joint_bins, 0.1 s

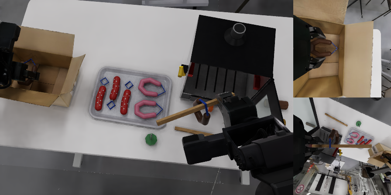R joints -33 -53 67 -140 61 51 62, 415 -114 289, 69 21 -70, 61 36 71, 10. L joints 90 137 25 -57 130 16 -6, 493 479 59, 32 0 -95, -1 -100 0, 67. Camera 153 21 894, 37 6 -93, 17 -99 0

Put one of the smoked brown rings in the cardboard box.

128 128 128 128 128 128 128 0 139 135 130 145 132 130 122 144
